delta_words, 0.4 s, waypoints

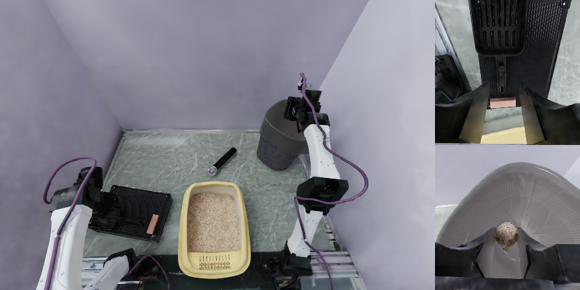R 361 541 643, 7 44 89, 100 2 -9, 35. L -387 672 213, -39 91 15, 15 -10 98, 45. Camera 858, 2 78 63, 100 -3 0

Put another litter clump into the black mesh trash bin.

R right 11 down 57 away 2 tipnear 9 cw 1 close 35 L right 0 tipaway 0 open 1
